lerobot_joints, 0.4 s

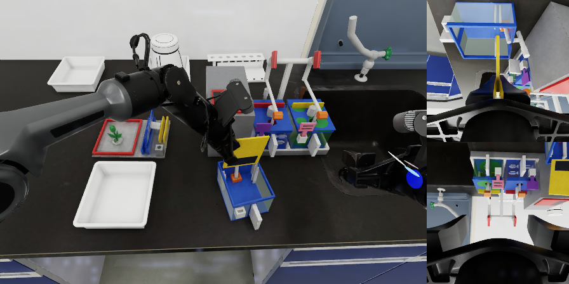R joints 4 42 -32 0 28 0, 253 -289 277, 84 3 -55, -5 100 -1, 84. L joints -37 116 -96 -27 49 52, 360 -65 188, 15 -58 -80, 97 26 0, 5. Camera 2 -3 604, 66 -3 -75, -2 -100 3
{"right_j1.pos": 4.1, "right_j2.pos": 41.5, "right_j3.pos": -32.3, "right_j4.pos": -0.2, "right_j5.pos": 28.3, "right_j6.pos": 0.3, "right_grip.pos": 98, "left_j1.pos": -36.9, "left_j2.pos": 116.4, "left_j3.pos": -96.0, "left_j4.pos": -27.4, "left_j5.pos": 48.7, "left_j6.pos": 52.3, "left_grip.pos": 6}

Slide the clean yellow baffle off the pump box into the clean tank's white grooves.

{"right_j1.pos": 4.1, "right_j2.pos": 41.5, "right_j3.pos": -32.3, "right_j4.pos": -0.2, "right_j5.pos": 28.3, "right_j6.pos": 0.3, "right_grip.pos": 97, "left_j1.pos": -36.2, "left_j2.pos": 117.2, "left_j3.pos": -95.0, "left_j4.pos": -29.2, "left_j5.pos": 46.8, "left_j6.pos": 55.6, "left_grip.pos": 0}
